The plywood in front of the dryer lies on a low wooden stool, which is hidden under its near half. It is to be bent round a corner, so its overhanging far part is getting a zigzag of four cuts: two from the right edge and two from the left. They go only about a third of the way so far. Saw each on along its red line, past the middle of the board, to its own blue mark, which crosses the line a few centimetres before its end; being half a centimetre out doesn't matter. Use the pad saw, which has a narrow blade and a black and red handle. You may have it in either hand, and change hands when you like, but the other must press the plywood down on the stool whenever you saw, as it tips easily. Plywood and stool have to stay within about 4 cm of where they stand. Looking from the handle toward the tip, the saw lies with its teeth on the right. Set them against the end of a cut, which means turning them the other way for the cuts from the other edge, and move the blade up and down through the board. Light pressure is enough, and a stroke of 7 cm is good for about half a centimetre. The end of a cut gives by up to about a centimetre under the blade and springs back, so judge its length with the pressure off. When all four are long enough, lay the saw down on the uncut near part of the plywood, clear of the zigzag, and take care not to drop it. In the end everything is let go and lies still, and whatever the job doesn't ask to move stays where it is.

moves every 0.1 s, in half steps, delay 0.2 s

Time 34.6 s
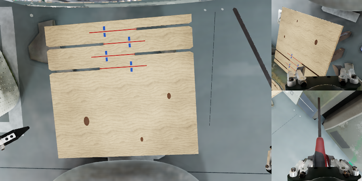C600 R558670213514573567566443549029e604566115 L420657207556578526430562465065e328577112

R518456504499466475490
R518454509499466475490
R515452511500466476490e466370586
R516452512501468474490e455368591
R511446519501464474490
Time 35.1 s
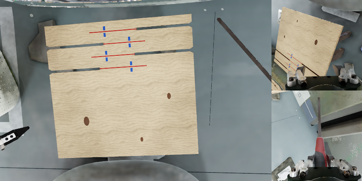C600 R561657216507570571537432563029e603539129 L420657207556578526430562465065e328577112

R509448522501464474490
R515458516499468473490
R507464519501468474490
R504466524501468474490
R501474527501470474490
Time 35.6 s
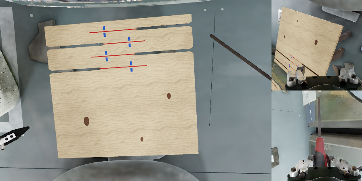C600 R563646221501568573502427568029e592514145 L420657207556578526430562465065e328577112

R497476530503470475490
R491482533503468475490
R488486534504468473490
R487490538504470473490
R481492540505470476490
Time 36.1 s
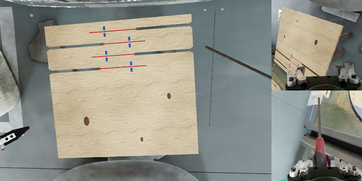C600 R561640227495567574467429562029e583505154 L420657207556578526430562465065e328577112

R480490542506468474490
R480490542506468474490
R475494539504470473490
R471498537504470473490
R459504536504468473490
